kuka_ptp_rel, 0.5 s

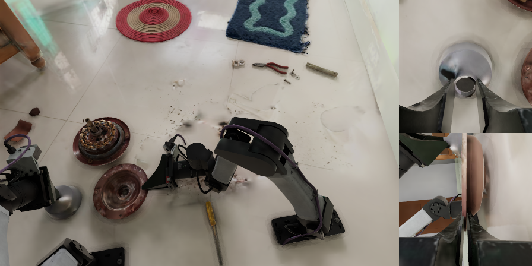R joints 53 134 47 79 -33 87, 190 139 43, 7 99 -12, -3 -12 -99, 4. L joints 36 56 34 -38 20 30, 197 402 82, 57 0 -82, 0 -100 0, 28. Camera -58 17 704, 52 -9 -85, -17 -99 0

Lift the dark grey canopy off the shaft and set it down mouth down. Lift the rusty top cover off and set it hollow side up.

R: PTP_REL {A1 0.05, A2 -0.01, A3 -0.01, A4 -0.09, A5 -0.30, A6 0.19}
R: GRIP(24.2)
L: PTP_REL {A1 -0.25, A2 0.07, A3 -0.11, A4 0.16, A5 0.02, A6 -0.34}
L: GRIP(49.7)
